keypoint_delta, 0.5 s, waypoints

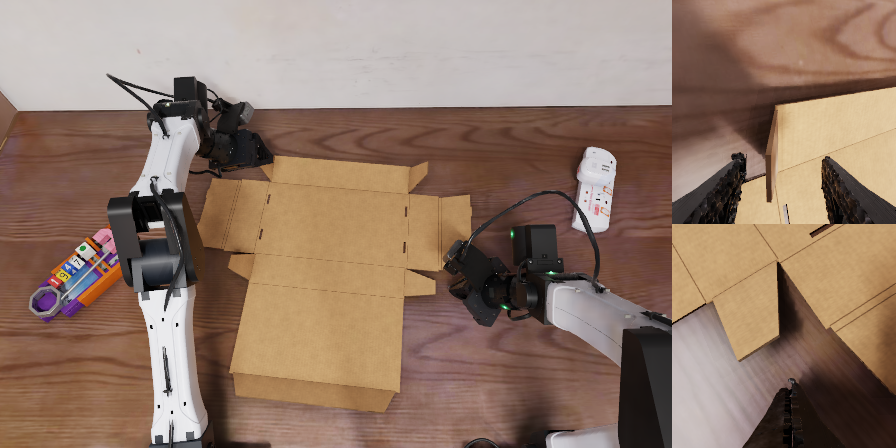R 210 788 310, -46 82 34, 60 1 80, 0. L -165 763 589, 55 77 31, 83 -50 -23, 44. Camera 818, -1 87 50, 100 1 0

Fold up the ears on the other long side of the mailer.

R491511503499499499499499499 L506511507498502502489504501
